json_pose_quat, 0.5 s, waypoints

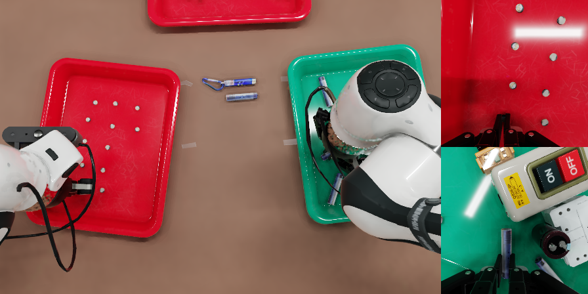R 409 -218 28, -9 -5 -99, -87 -48 10, 12. L 349 286 18, 0 0 -100, -1 -100 0, 8. Camera 307 -18 865, 14 2 -99, -2 -100 -2
{"right": {"position": [0.409, -0.218, 0.028], "rotation": [0.043, 0.860, -0.508, -0.029], "gripper": 0.012}, "left": {"position": [0.349, 0.286, 0.018], "rotation": [0.001, 1.000, -0.007, -0.001], "gripper": 0.008}}

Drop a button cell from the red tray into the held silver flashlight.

{"right": {"position": [0.383, -0.179, 0.134], "rotation": [0.112, 0.899, -0.388, 0.167], "gripper": 0.000}, "left": {"position": [0.349, 0.287, 0.018], "rotation": [0.001, 1.000, -0.006, -0.001], "gripper": 0.002}}
